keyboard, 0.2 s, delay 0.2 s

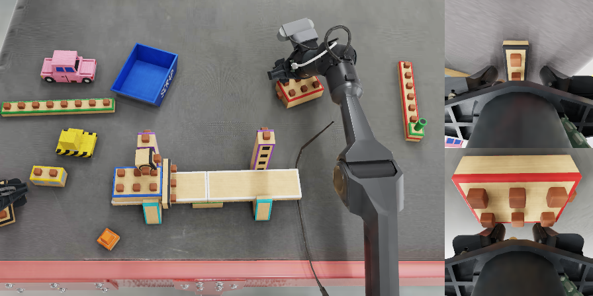R 190 812 652, -23 81 54, -92 0 -39, 39. L -429 825 299, -13 94 32, -93 0 -38, 61. Camera 840, 3 88 47, 100 -3 0

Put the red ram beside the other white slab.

R> d10 f1 s11 e6 x1
